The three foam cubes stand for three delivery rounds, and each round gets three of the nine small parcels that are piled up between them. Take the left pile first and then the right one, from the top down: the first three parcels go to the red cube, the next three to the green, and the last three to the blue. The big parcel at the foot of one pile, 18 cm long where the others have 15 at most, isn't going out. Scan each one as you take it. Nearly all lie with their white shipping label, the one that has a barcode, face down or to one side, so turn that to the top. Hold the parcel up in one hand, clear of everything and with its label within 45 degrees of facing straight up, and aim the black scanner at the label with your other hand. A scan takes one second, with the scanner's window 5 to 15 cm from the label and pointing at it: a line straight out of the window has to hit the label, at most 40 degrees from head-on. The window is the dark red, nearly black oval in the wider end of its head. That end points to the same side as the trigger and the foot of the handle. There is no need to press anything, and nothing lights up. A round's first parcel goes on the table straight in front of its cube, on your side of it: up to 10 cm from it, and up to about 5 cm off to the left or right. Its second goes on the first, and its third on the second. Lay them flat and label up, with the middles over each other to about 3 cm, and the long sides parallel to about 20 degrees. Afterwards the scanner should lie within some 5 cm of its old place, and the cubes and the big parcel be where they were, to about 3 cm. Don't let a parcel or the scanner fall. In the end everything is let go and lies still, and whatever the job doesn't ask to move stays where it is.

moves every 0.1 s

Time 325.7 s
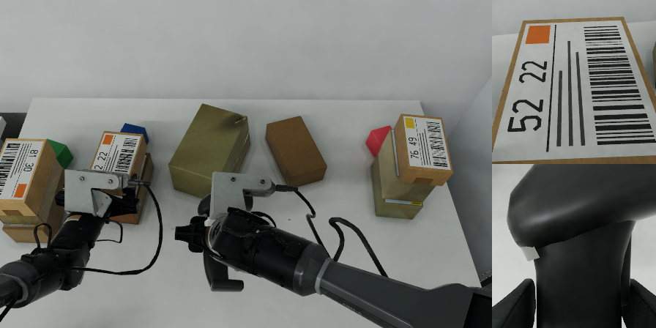C556 R491663323483590540599516504053 L441665356510539591599499489080

R512549497505495477490 L497522498
R515549498506495478490 L498521497
R517537501505497482490 L498516497
R520532504505498485490 L497515497
R521530506504500488490 L498514497
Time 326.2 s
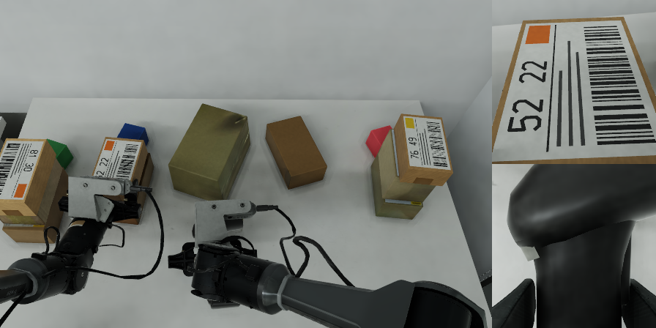C556 R489676321491591542599505510053 L441670356510539592599499490080

R522530506504500488490 L498513497
R522528506503500488490 L498511496
R523523506503500488490 L498510496498500501514
R523519506503500488490 L498510496498500501514
R524515505504500488490 L498509495498500501512
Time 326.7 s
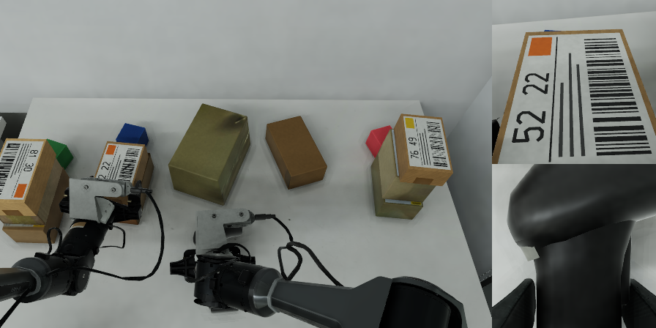C556 R488685321491590542599505510053 L440671357509538592600499490092

R525512505504500488490 L498509494497500501500
R525510505503500488528 L496507484496500501500
R525509505503500487528 L495504474496500501500
R525507504503500487524 L494500463495500502500
R526506504502500487506 L494499457495500502500
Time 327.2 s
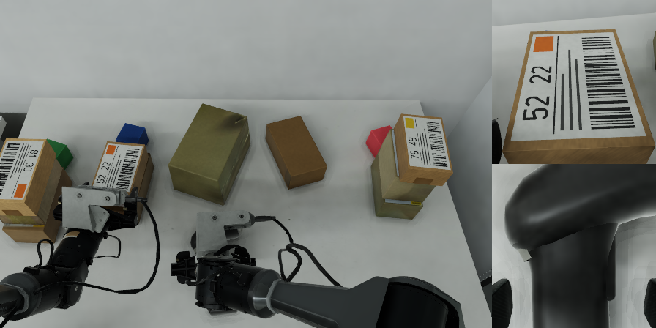C556 R488686321491590542599506510080 L440668350510537592599499489093

R526506503502500487500 L494502463495500502500
R526496499502500487500 L498504463495502502500
R527486494502501487500 L501505461495503503500
R528474489503501487500 L506502472496504503500
R528466486503501487500 L508501485497504503500
